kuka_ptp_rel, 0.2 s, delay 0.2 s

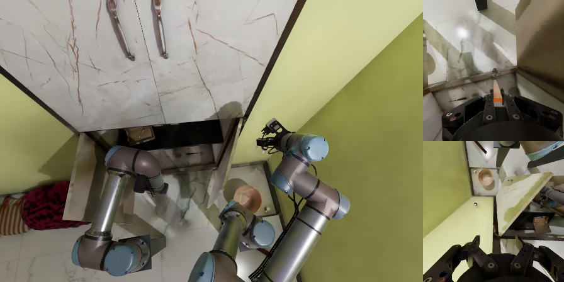R joints 46 -126 110 -95 -70 -41, 380 -366 613, 49 1 -87, -2 100 0, 87. L joints 70 -6 104 -200 -85 -6, 550 279 -220, 24 0 -97, 20 98 4, 20. Camera 75 6 1399, 38 -14 -92, -16 -98 9

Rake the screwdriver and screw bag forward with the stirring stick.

R: GRIP(87.5)
L: PTP_REL {A1 -0.49, A2 -0.07, A3 1.15, A4 -1.91, A5 0.54, A6 -0.38}
L: GRIP(0.1)
